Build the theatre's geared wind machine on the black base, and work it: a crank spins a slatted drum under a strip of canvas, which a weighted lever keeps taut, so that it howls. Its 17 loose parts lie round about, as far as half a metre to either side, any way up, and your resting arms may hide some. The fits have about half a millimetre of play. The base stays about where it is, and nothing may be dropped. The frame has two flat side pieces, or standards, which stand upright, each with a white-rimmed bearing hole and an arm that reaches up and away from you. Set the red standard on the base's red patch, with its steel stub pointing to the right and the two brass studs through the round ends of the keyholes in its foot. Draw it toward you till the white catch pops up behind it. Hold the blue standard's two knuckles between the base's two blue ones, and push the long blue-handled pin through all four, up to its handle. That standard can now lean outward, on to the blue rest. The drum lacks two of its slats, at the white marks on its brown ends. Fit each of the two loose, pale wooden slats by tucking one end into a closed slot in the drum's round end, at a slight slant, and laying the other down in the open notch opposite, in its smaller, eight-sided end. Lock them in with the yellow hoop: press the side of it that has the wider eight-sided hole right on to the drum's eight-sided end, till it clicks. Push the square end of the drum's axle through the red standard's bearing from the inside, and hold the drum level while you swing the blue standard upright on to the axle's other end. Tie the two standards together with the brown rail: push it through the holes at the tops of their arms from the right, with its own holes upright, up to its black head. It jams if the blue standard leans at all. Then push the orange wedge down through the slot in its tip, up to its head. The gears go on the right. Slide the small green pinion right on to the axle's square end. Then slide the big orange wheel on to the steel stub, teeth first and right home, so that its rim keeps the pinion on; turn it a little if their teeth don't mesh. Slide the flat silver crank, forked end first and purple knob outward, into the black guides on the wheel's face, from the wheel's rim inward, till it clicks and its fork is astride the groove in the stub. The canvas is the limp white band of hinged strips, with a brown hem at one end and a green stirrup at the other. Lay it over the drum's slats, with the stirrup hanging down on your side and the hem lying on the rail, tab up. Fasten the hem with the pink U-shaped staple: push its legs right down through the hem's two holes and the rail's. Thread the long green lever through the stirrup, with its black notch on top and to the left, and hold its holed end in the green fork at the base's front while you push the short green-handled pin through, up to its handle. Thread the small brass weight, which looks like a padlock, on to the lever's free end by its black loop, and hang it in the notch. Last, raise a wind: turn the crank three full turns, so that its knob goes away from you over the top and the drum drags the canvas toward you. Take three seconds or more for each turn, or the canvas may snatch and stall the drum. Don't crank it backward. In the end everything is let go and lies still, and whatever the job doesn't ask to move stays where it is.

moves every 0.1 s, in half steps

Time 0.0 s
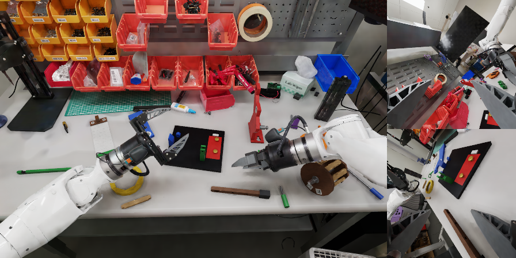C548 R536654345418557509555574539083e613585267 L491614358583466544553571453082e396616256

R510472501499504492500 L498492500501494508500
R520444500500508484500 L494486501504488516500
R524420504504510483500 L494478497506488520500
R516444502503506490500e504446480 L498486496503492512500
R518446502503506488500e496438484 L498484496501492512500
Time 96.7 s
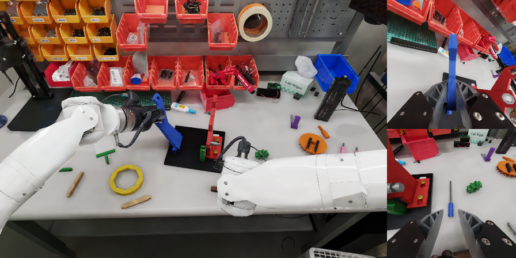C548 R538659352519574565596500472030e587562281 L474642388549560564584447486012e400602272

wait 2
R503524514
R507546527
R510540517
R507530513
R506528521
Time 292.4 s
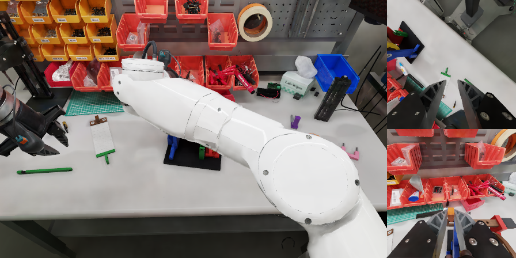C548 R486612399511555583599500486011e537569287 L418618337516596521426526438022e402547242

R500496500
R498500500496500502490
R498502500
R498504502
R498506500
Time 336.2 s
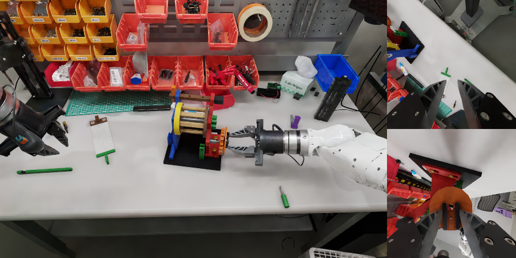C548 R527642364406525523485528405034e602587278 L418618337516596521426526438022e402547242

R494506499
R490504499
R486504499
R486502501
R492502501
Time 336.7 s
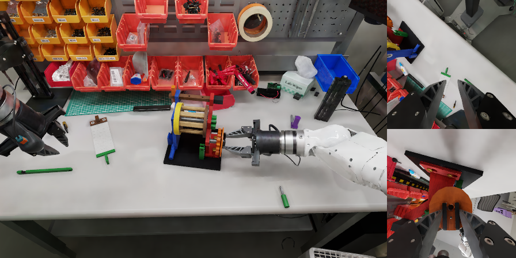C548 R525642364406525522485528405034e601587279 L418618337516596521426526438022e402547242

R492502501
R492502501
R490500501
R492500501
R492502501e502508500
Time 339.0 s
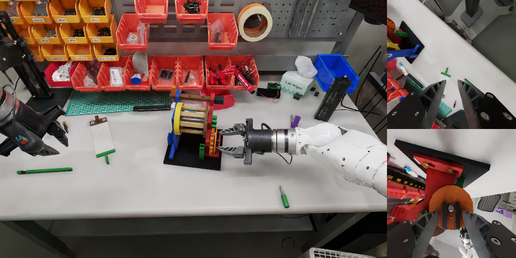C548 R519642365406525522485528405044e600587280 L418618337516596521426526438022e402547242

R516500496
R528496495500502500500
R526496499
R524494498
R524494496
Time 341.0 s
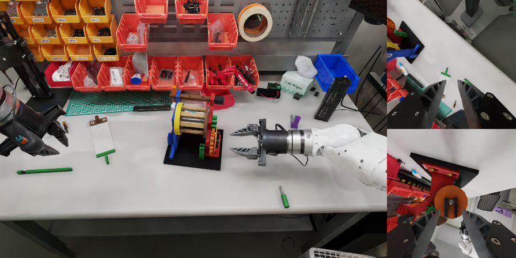C548 R529640362406525523485528405044e604585276 L418618337516596521426526438022e402547242

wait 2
R517504508511504489500
R534510519522506476500
R540508522527508471500
R538506520527508471500
R540506518525506471500
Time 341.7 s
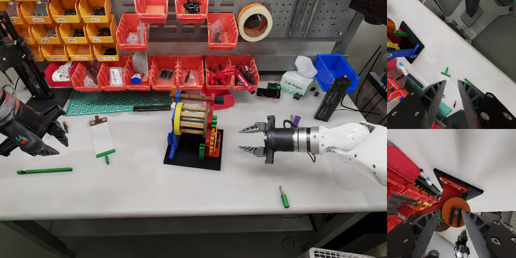C548 R538643367415539535487549414044e606578273 L418618337516596521426526438022e402547242

R540504520523504472500
R538506520523504470500
R538508520523504470500
R538508520521502470500e506476483
R540510520521502468500
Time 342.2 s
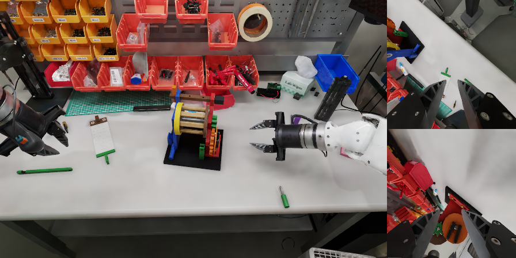C548 R549646373429553547502567426044e607570270 L418618337516596521426526438022e402547242

R538506522521502468500
R536506521519502466500
R536508521519500466500
R532506519517498464500
R536510519515498464500
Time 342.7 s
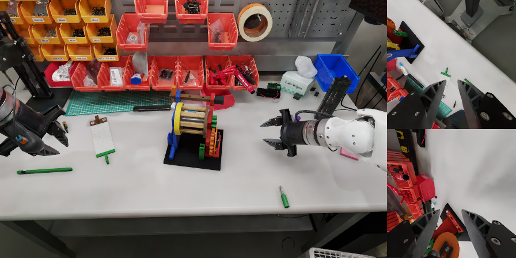C548 R560649378449564557524575438044e606564268 L418618337516596521426526438022e402547242

R532506521515496464500
R536510521514496462500
R532510521512496463500
R532510519510496463500e463470514
R532510519510496461500e457470516
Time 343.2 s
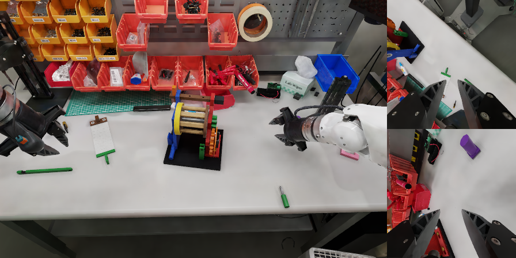C548 R571652384470571564549569447044e600558269 L418618337516596521426526438022e402547242

R536510519508494459500
R532510519506494461500
R536510523504496461500
R534512521504494459500e433480531
R536512521502494460500e421482534
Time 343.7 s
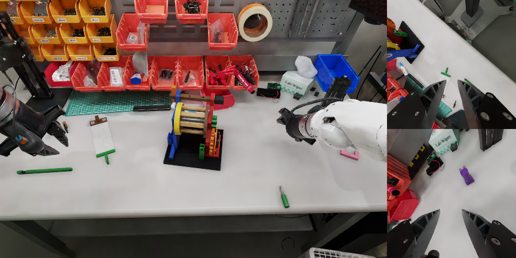C548 R581654389493574567572550452044e589554275 L418618337516596521426526438022e402547242

R536512521500494458500
R537508525500494458500
R534518519498494458500
R517512512498496476500e438506524
R513512511496496480500e434508523
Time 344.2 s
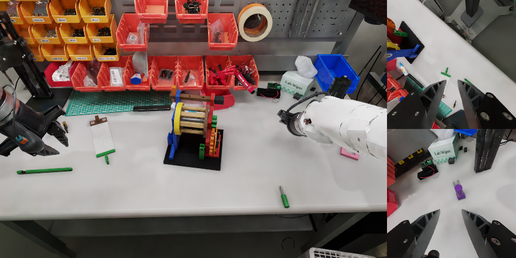C548 R590656393513574566585526454044e575554281 L418618337516596521426526438022e402547242

R523508514497496472500
R517512512495496474500
R507510505497496486500
R507508505499498488500e463512512
R511508505499498486500e457514512
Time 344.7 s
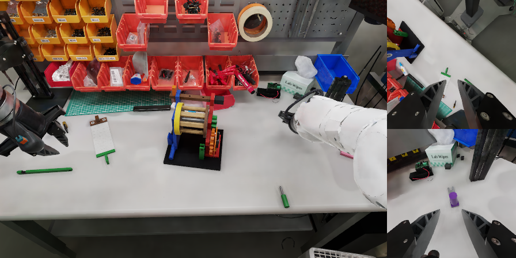C548 R595657396524572565588512455044e566557284 L418618337516596521426526438022e402547242

R507508507496496484500
R507508507497496486500
R509508507497498486500
R509510505497498488500
R500508504497498492500e471514507
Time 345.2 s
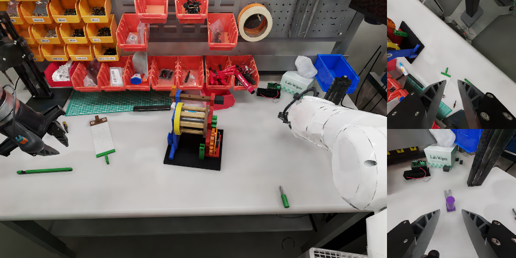C548 R598658397531570564590501455044e561560286 L418618337516596521426526438022e402547242

R498506500e474508505
R494502501
R494504501
R494504501
R496504500
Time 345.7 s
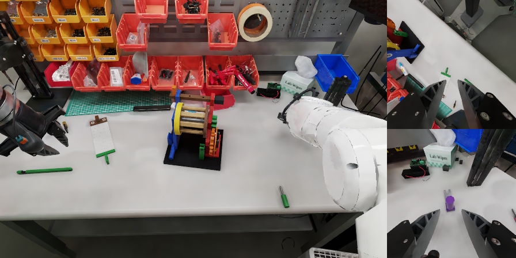C548 R598658397532570564590500456044e559561287 L418618337516596521426526438022e402547242

R496502500
hold
hold
hold
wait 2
R505516512
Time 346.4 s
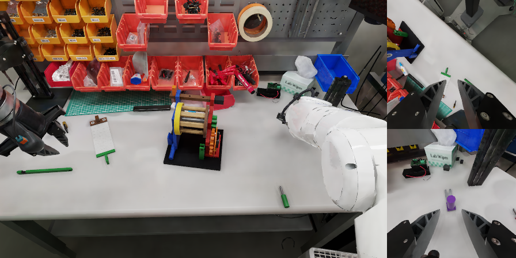C548 R597659398531570564590500456044e559562287 L418618337516596521426526438022e402547242

R510532523
R516542521
R520538516
R518530514
R516524515
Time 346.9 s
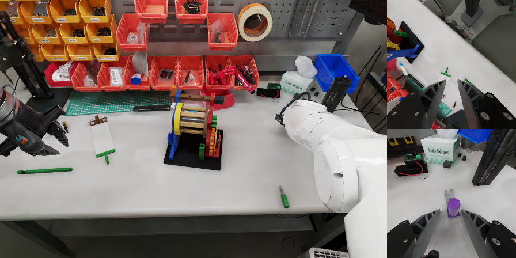C548 R599666404531570564590500457044e561571291 L418618337516596521426526438022e402547242

R511514507500500500460
R508506501500500500460e494508503
R508500499500502500472e492502501
R504500500500500498477
R502500500500500500477
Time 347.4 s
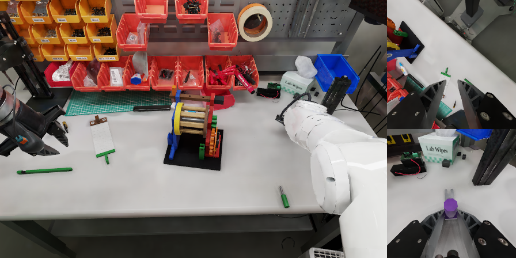C548 R600668404531570564590500456024e561574291 L418618337516596521426526438022e402547242

R502498498500500500477
R500486496
R499474494
R491458487
R484450479
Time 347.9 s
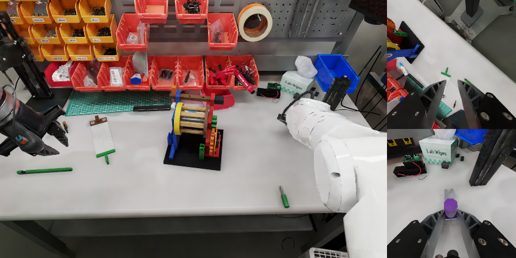C548 R600663401531571563590500456024e560569290 L418618337516596521426526438022e402547242

R489462489
R494480501
R496496502
R496498502
R496496502
hold
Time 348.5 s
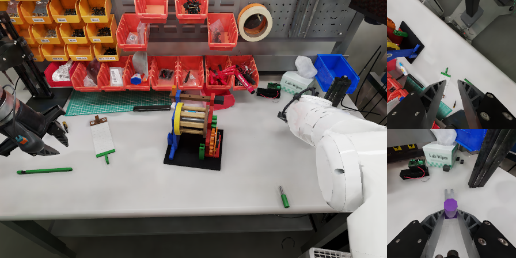C548 R599660400531571564590500456024e558565288 L418618337516596521426526438022e402547242

hold
hold
hold
R477486486502504516490
R451474473501508532490
R470474483500506522490
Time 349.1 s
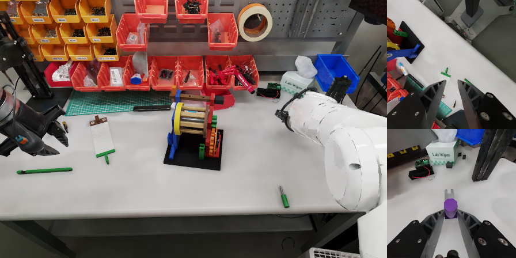C548 R593657398524574563588511454024e559559286 L418618337516596521426526438022e402547242

R472474483500508522490
R455476470499512532490
R470476481500508522490
R470474483498508522490
R455476470495510533490
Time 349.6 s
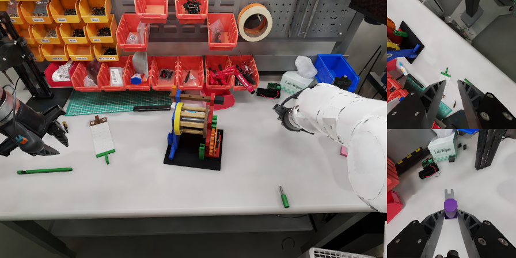C548 R583652392511579561579530447024e562552282 L418618337516596521426526438022e402547242

R468476483498506522490
R472474483498508522490
R455474470495512533490
R470478481498508522490e504480483
R470476481496508522490e503482486
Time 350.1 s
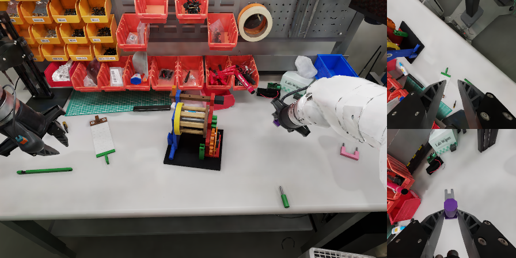C548 R573646387497581559566545440024e565545277 L418618337516596521426526438022e402547242

R455476470491512529490
R470478483496508520490
R468476483494506523490
R453474471489512531490
R468478483494508521490
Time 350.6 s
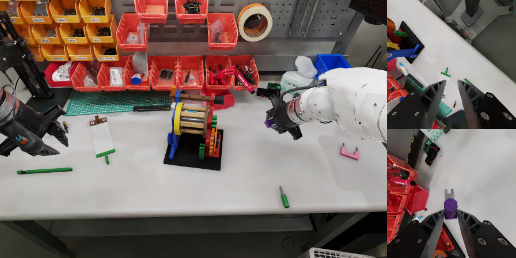C548 R563641381484583554550554432024e568542273 L418618337516596521426526438022e402547242

R466478481494506521490
R453474471487512529490
R466478481492508521490
R466476483492506521490
R453474471487510529490
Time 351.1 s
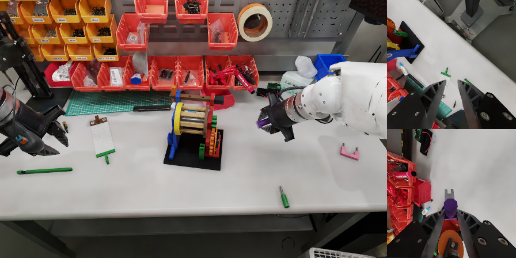C548 R553636375471583548532556423024e572540270 L418618337516596521426526438022e402547242

R466478481492508521490
R468478481490508519490
R453472473483512528490
R466478483490506519490
R468478483490506519490
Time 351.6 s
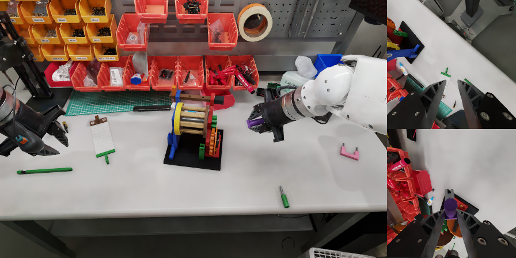C548 R543630370459581542516552416024e576538267 L418618337516596521426526438022e402547242

R455472472483510528490
R468478481488508519490e505496493
R468478481488508517490e502496496
R455474472480510524490
R466480481488504517490
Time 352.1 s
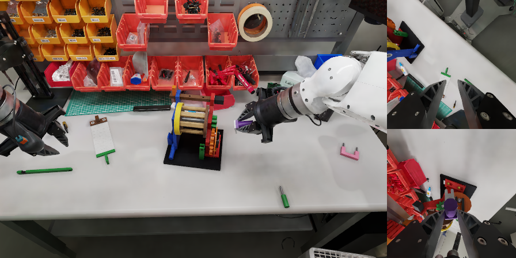C548 R532624364446577535499541409024e578538266 L418618337516596521426526438022e402547242

R472482485487504515490
R466480481484508518490
R464480481486506518490
R483490488491502511490
R487490489493502509490
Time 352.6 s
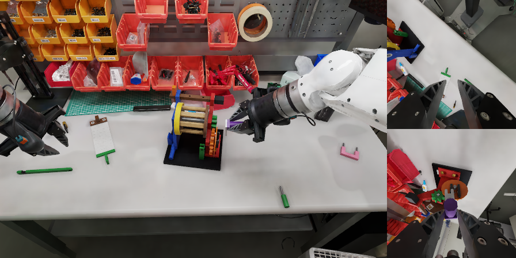C548 R525620360439573529491530405024e580538265 L418618337516596521426526438022e402547242

R485492489491504509490
R481490490491504509490
R485492491493502509490
R489494493495502507490
R491496493495502507490
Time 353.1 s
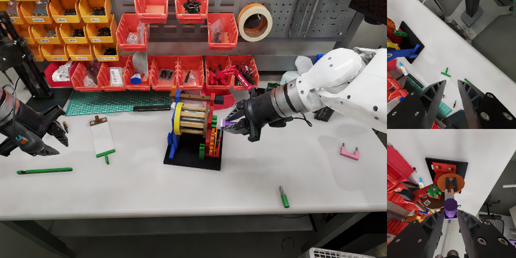C548 R521618358435571526487523404024e581539265 L418618337516596521426526438022e402547242

R489494491495502507490
R489494493495502507490
R493496495496500504490
hold
hold
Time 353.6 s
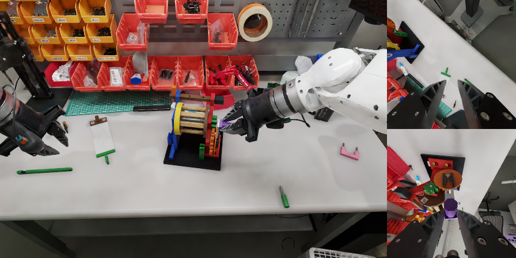C548 R519617357433570525485520403024e581539265 L418618337516596521426526438022e402547242

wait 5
R500506502
R500512502502500500490
R500512502
R502512500
R504512502
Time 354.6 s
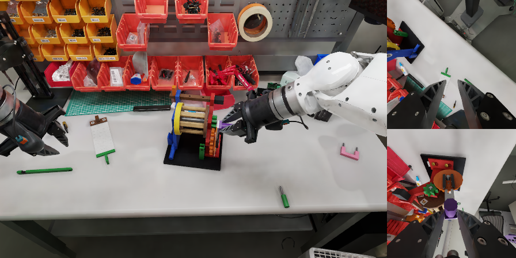C548 R519618358432569525485521403024e582540266 L418618337516596521426526438022e402547242

R504512502
R504512502
R504514504
R504516504
R502514504
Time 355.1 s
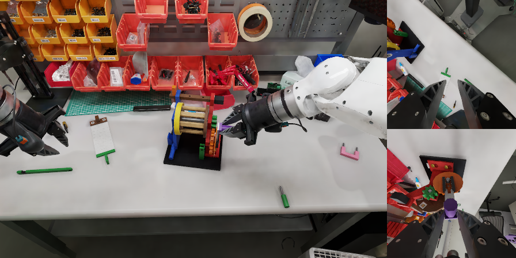C548 R519621358432569525485521403024e582541267 L418618337516596521426526438022e402547242

R502514504
R502516504
R502516504
R502516504
R502518504
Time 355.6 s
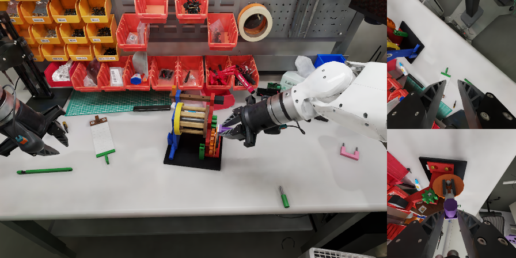C548 R520624359432569525485521403024e582542269 L418618337516596521426526438022e402547242

R502516504
R502516504
R502518504
R502516504
R502514502
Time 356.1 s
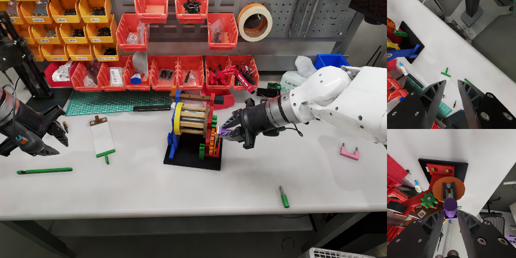C548 R520627360432569525485521403024e582544270 L418618337516596521426526438022e402547242

R502514502
R502516502
R502520502
R502520502
R502516502
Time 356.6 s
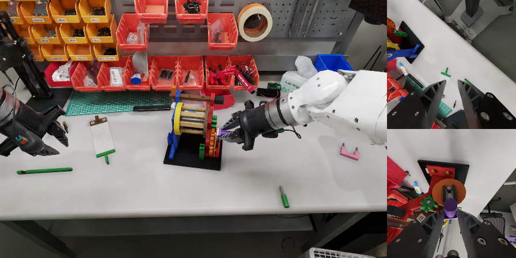C548 R520629361432569526485521403024e582545271 L418618337516596521426526438022e402547242

R502514502
R502512500
R504512500
R504514500
R504512500
